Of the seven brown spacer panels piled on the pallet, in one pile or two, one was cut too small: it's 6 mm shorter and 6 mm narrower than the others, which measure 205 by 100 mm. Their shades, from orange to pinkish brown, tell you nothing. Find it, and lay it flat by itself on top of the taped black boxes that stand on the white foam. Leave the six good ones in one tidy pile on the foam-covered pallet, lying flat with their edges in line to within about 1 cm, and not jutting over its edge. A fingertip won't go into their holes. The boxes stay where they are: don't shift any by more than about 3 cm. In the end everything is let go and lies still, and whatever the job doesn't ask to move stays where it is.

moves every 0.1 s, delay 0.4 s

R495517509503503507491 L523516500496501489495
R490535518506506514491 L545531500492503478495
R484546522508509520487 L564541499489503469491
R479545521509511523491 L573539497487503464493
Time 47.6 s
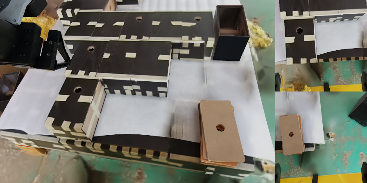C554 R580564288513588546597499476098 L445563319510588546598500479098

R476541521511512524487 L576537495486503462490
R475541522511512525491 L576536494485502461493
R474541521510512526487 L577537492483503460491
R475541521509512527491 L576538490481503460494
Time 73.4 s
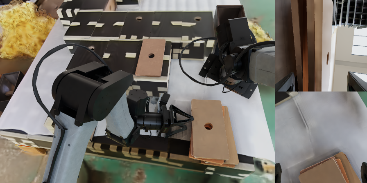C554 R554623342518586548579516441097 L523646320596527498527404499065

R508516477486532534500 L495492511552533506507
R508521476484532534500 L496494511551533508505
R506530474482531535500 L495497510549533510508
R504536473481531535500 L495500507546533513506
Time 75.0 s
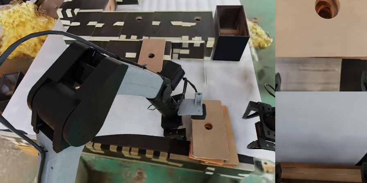C554 R569655313466594510485505401097 L520651322545589493488498401097

R487511492496500506500 L489516489498501506500
R492507494497501504500 L489514490498501505500
R496503497 L489514489497501506500
L489514489497501506500
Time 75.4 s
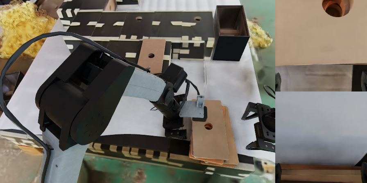C554 R568656313465593509485504401097 L522655324544590496486503401097

L489513489497501505500
L491511490497501504500
L494507494498500503500
L498502498
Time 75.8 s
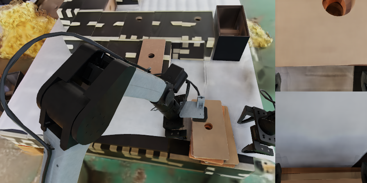C554 R565658311461592507484501401097 L522655324544590497485504401097

L499500499
hold
hold
hold
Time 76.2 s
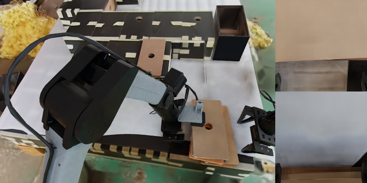C554 R565659311461592507484500401097 L519658321540592495485501401097

R497502501 L508501498
R494503501 L517502496
R491504501500500499500 L522502495
R491504501 L525500499
R493502502 L525498502
R494501502 L525499502500497498500
R496500502 L525498502500498498500
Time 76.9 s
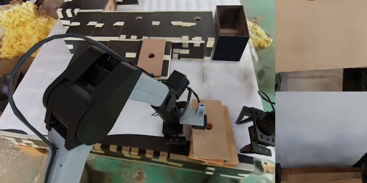C554 R564659311461592506484500401097 L521659319539592493483500402097

R494500502 L525498500499498497500
R492499502 L523499500
R491498502 L521498500
R491498502 L518498500
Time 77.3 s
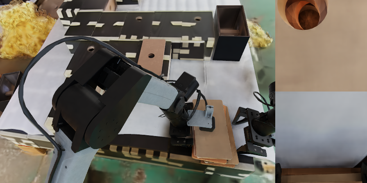C554 R561660311461592506485500401097 L526659318538592494483501401098

R492497502 L515498500
R492497502 L514499500
R492497502 L513499500
R492497502 L511499499
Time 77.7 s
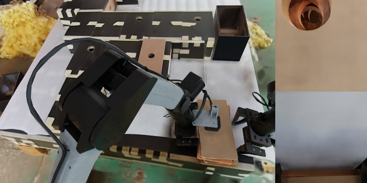C554 R561661312463593506484500401097 L529659318538592495484501401098

R492497502 L507499499
R492497502 L505499499
R492497502 L504499499
R493497502 L504499500
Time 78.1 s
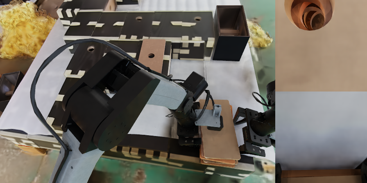C554 R561661312463593506483500401097 L531659318538592495485501401098

R493497502 L503499500
R492497502 L503499500
R492497502 L503499499
R493497502 L503499499
R493497502 L503499500
R492497502 L503499499
R492497502 L503499499
R492497502 L503499499
R501496500 L498499500
R510494498 L494499501
R508493490501501502500 L491499492500499499500
R506492483502503503500 L489500484500497499500
R501492483502504502500 L488500478499496500500
R496492488502503501500 L487501473498495503500
R492492497502503500500 L492501475498497504500
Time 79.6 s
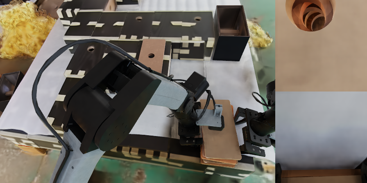C554 R561661311463593506484499401097 L532659318539592495485501401098

R489492501 L496501481498499504500
R490492502 L497501485499500503500
R489492501 L497500486
R491492502501501503500 L497500486
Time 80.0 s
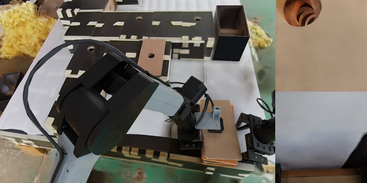C554 R561661306461592508481500402097 L532659315543590497489502401098

R491492502501501503500 L497500486
R492492502501500503500 L497500486
R492492503502500503500 L497500486
R492492501502500503500 L496500484
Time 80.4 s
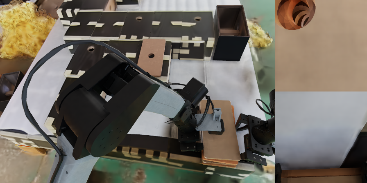C554 R560661306463593508479500402097 L531659315542591498490502400098

R491492499502500504500 L496500482
R491493497501501504500 L496501480
R491493497501501504500 L496501479
R492493498501501505500 L496501480
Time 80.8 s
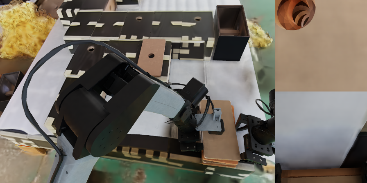C554 R560661306464593508480500402097 L531659315542591498490502400098

R492494500501500505500 L496501481498501502500
R492494501501500505500 L497501482498501502500
R492494501501500505500 L497501482498501502500
R492494501501500505500 L497501482498502502500
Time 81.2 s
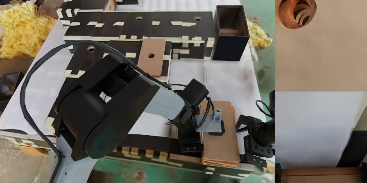C554 R560660305465593508479501402097 L531659314541591499491503400098

R492494501501500505500 L497501482498502502500
R493494501501500505500 L497501482498502502500
R492494501501500505500 L497501482498502502500
R493494502501500505500 L497501482498502502500
R493494502501500505500 L497501482498502502500
R493494502501500505500 L497501482498502502500
R493494502501500505500 L497501482498502502500
R493494502501500505500 L497501482498502502500
R502494500501500504500 L494500491498502502500
R511494498501500504500 L492499501498502502500
R516493510502500504500 L494499511498504502500
R522493525503498501500 L498498524500507501500
R525495538505495498500 L499498535501508499500
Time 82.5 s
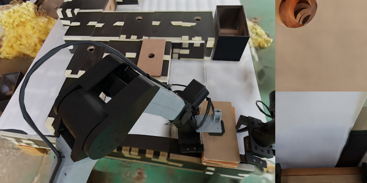C554 R560660304465593508479501402097 L531659314541591499491503400098

R525501541505492496500 L499498541502508499500
R524505538504490495500 L496499533503506499500
R524507537503488494500 L493499520503504500500
R518508527503490493500 L495500510503503501500
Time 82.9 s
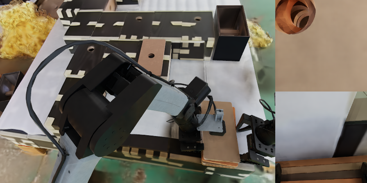C554 R560657306458590506479497402097 L532659315539592493486499401098

R512509517504492493500 L500500508502502501500
R505510508502494493500 L499500508502501501500
R501511508502495493500 L498500508503501501500
R496511508501495494500 L497500507503501501500
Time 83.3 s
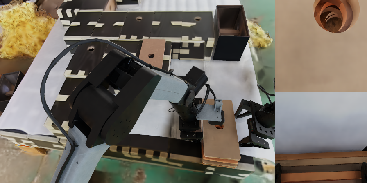C554 R562655316455589505484497401097 L534659322541591491482499402098

R491510507501495495500 L497500506503501501500
R492510506501494495500 L497500506503501501500
R492510506502493496500 L497500506503501501500
R492510505502493497500 L497500506
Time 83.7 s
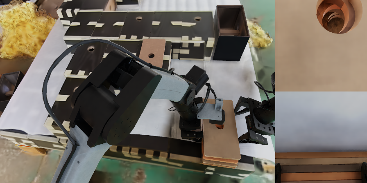C554 R562655318456590505485498401097 L534659323540591491482498402098

R492510505502493498500 L497500506
R492509504502492498500 L497500506
R492509503502493499500 L497500505
R492509504502493499500 L497500505
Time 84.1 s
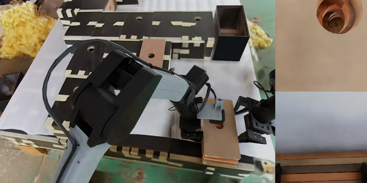C554 R562656319459591505484498401097 L534659323540591491482499402098

R492509503502493499500 L497500505
R492508503502493499500 L497500505
R492508503502493500500 L497500504
R492508503502493500500 L497500504
R492508503502493500500 L497500504
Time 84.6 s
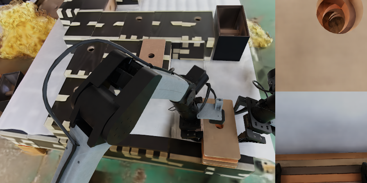C554 R562656319460592505484498401097 L534659323540591492482499402098

R492508503502493500500 L497500504
R492508503502493500500 L498500504
R492508503502493500500 L498500504
R492508503502493500500 L498500504
R492508503502493500500 L498500504
R492508503502493500500 L498500503
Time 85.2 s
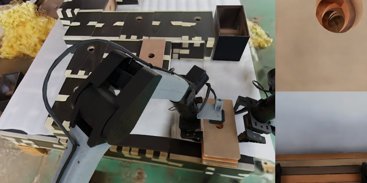C554 R562656319460592505484498401097 L534659323539592492481499402098

R492508503502493500500 L498500503
R492508503502493500500 L498500503
R492508503502493500500 L498500503
R492508503502493500500 L499499503
R493508503502493500500 L499499502
R494508502502493500500
R494508502502493500500
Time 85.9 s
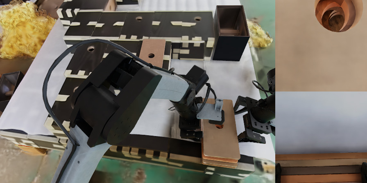C554 R562656319460592505484498401097 L534659323539592492481500402098

R494508502502493500500
R494508501501493500500
R494508500501493500500
R495508501501493500500
R495507500501494501500
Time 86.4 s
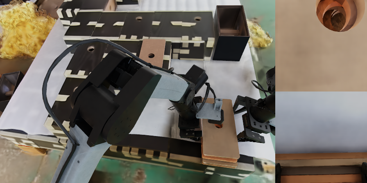C554 R561656320461592505484499401097 L533659324539592493481501402098

R495507501501494501500
R495507501501495501500
R495507501501495501500
R495507501501495501500
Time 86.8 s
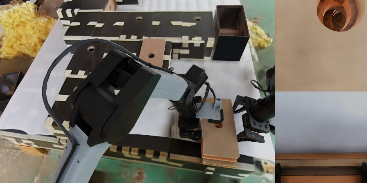C554 R561656320461592505485500401097 L533659324539592493481501402098

R494507500500495501500
R494507500500495501500
R494507501501495501500
R501505500501495501500
R507504498500495501500
R513502498501495501500
R518500497501496500500
R517500498501497500500 L494486498501501498500
R517501500 L487473497503501497500
R517502502501499497500 L473461485516502495460
R518503502500500496500 L462449475528503494460
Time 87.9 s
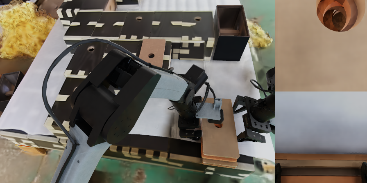C554 R562656320460591505488500401097 L533659324539592493481501402098

R528502512500491495500 L460446468537502495460
R537500521500481494500 L466453464540502496460
R542500531503473493500 L474481452539502500460
R547500534505470492500 L478504446538500503472
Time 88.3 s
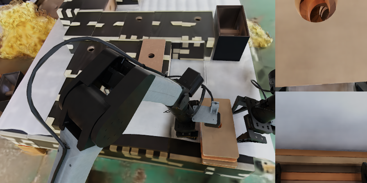C554 R561655319456590505491501400097 L529656321543590500479511403068

R541503532506469491500 L483515445538498503488
R534507529506469490500 L485515448540495502500
R517512519504476490500 L487521457538492503500
R502515512504482490500 L487525464536490505500
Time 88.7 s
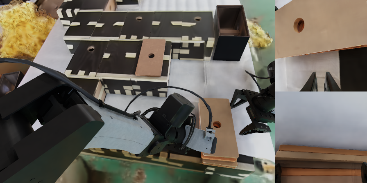C554 R563654324453588494506497400097 L525642311556577532477551417012

R490515505501488491500 L494524484528488506500
R488513504500491491500 L503520498521487505500
R495513502500495491500 L517511508515489500500
R502513501499499491500 L522509508510491498500
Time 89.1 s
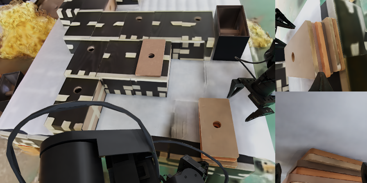C554 R566654335456588486536503407097 L531646286568548555478585453000

R511511497498501492500 L517509507506493500500
R514509496497502493500 L513507507504495500500
R514509491497502493500 L509505506503495501500
R514509487498502493500 L508506506502496501500
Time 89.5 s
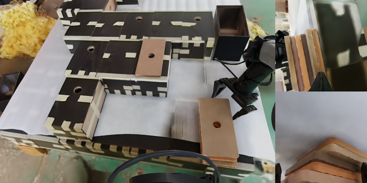C554 R556655336458589483547505412097 L536656282564538567477593470000

R514510483497502493500 L503502506501496501500
R514511479495502493500 L498500505501496501500
R514512477495502494500 L494499505500496501500
R514511475495502494500 L494498505500496501500
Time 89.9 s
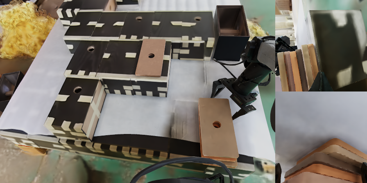C554 R556656336459590484548506412097 L543659283563534570478594474000

R514511479494502494500 L494498505500496501500
R513511481493502495500 L494498505500496500500
R514511485494502495500 L495496504500496499500
R514511485494502495500 L496496503500497499500
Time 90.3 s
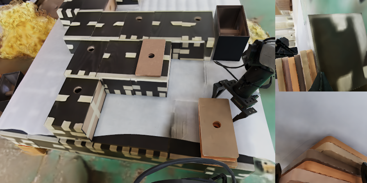C554 R556656334461591487548508412097 L545660283563534570478594474000

R514511485494502495500 L497496502
R514511485494502495500 L499496502
R514511485494502495500 L499496501
R514511485494502495500 L500496500
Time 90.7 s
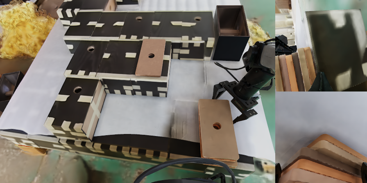C554 R556656333461591487548508412097 L544661283561535571476594475000

R514511485493502495500 L501496499
R514511485493502495500 L502496500
R514511486494502495500 L502496500
R514510486494502495500 L501498500
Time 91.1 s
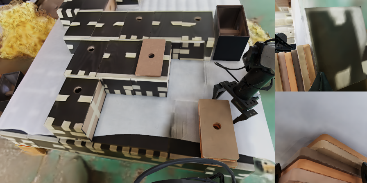C554 R556656333461591487548508412097 L543661284560535572477594474000

R511509489495502495500
R511509490495501494500
R511509490495501495500
R511509490495501495500
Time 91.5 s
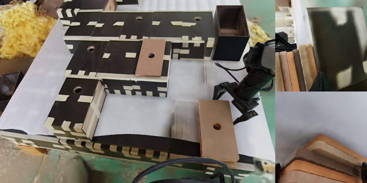C554 R556656332460591486547507412097 L543660284560534572477594474000

R511509490495501494500
R510509490495501495500
R511509490495501495500
R511509490495501495500
R510509490495501495500
R510509490495501495500
R510509490495501495500
R509503498495501495500 L500498500
R508497506495501495500 L500497500
R514499514497501494500 L500496500
R519503522501500494500 L501495500
R520503523504500494500 L501497503
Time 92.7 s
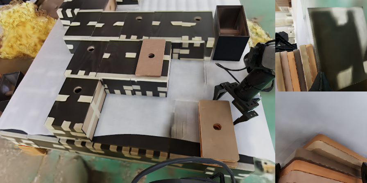C554 R556656332460590486546507412098 L543660284560534572478594474000

R519500521505501495500 L501500506
R515498518506500496500 L500502508
R513499517506500496500 L500502511
R512501515505501496500 L500502512
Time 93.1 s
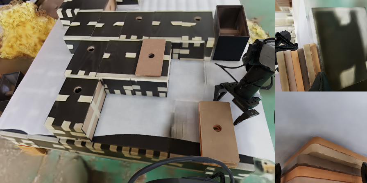C554 R557657332460589478546499411098 L543658284560534572479594474000

R512503514505501496500 L501502513
R511500513505501496500 L501501513
R511497514506501496500 L501502514
R511496515506501496500 L501502513
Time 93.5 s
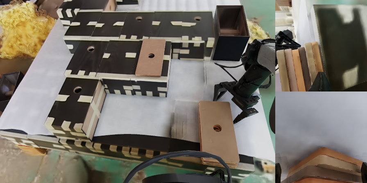C554 R558658334461590478546499411098 L543658285560534572479594473000

R511496513505501497500 L500502515
R511495513505501497500 L499502519
R511495513505501496500 L498503522
R510495510504501497500 L496503520502498501500
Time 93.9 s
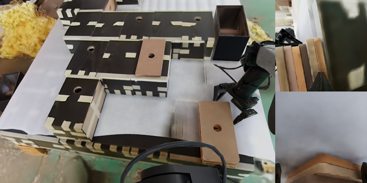C554 R558660334461590478546498411098 L543658289561534572478594473000

R508497507503501498500 L496503517502497501500
R506498505 L495504514502496502500
R503500502 L495504512502496502500
L495504512502496502500
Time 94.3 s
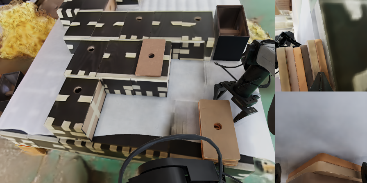C554 R559660336462591480546500411098 L544658291563535569478594473000

L495504512502496502500
L496504511502496501500
L496504509501496501500
L497505505501497501500
